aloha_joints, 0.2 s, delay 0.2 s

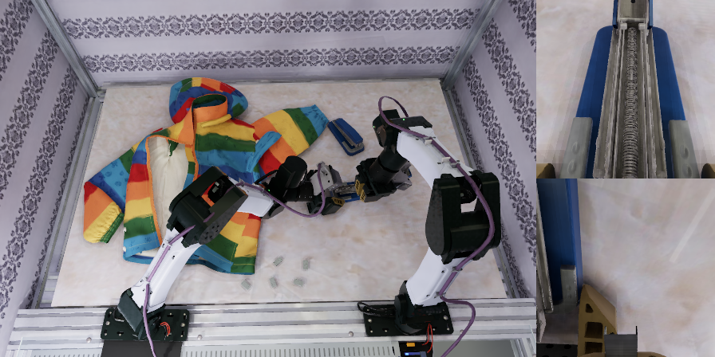R joints 5 101 75 -68 -17 79, 291 -226 83, -12 28 -95, -96 -28 3, 10. L joints -45 137 77 35 31 13, 337 -178 11, 16 -91 -38, -98 -17 1, 59. Camera -150 8 953, 49 1 -87, -2 -100 -1
[-0.784, 2.393, 1.342, 0.608, 0.535, 0.234, 0.62, 0.088, 1.759, 1.302, -1.194, -0.303, 1.373, 0.11]

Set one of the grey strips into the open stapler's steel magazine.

[-0.784, 2.393, 1.342, 0.608, 0.535, 0.234, 0.47, 0.101, 1.876, 1.444, -1.159, -0.397, 1.504, 0.00]
